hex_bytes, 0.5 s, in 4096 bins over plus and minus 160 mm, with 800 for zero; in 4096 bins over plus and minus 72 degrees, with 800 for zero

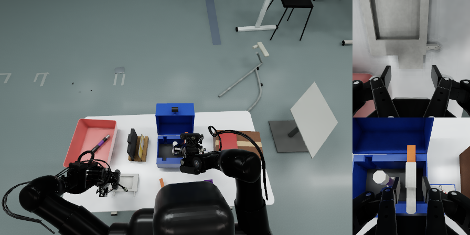R 47 966 382, -2 82 57, 100 2 0, 37. L -378 1107 205, -10 100 0, -2 0 -100, 65. Camera 1157, -1 87 49, 100 1 0

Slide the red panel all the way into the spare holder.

9098078478F37E97AF9068008008008008008003F8
